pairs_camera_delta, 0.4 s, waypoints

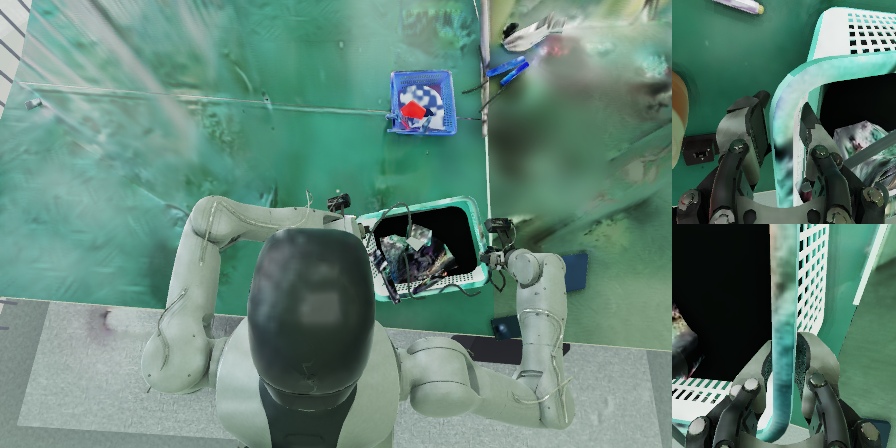R 460 97 1237, -22 -7 97, 98 -4 22, 18. L 74 26 1253, 27 -2 96, 92 -29 -26, 24. Camera 1330, 1 -30 -95

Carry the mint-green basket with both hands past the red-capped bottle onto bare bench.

R: position x=+3 y=-10 z=-16 rotation rx=+0.7 ry=+0.7 rz=+0.3 grip=-18 | L: position x=+1 y=-10 z=-15 rotation rx=+0.8 ry=+0.2 rz=+0.8 grip=-24
